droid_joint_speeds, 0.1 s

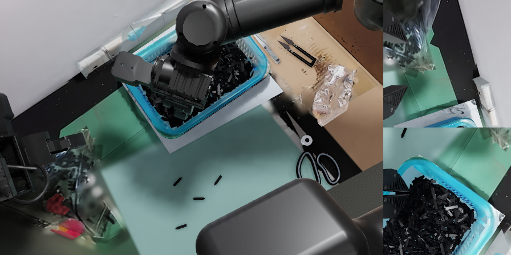R joints -99 -26 108 -100 -155 53 -56, 355 -37 102, 0 0 -100, 69 -73 0, 5. L joints -61 73 -59 -114 153 58 68, 388 231 140, 15 -18 -97, -17 -97 15, 70. Camera 155 51 1010, 17 -9 -98, -46 -89 0

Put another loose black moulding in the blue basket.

[0.24, 0.16, -0.01, 0.36, 0.40, 0.09, 0.26, 1.00, 0.00, 0.00, 0.00, 0.00, 0.00, 0.00, 0.00, 0.35]
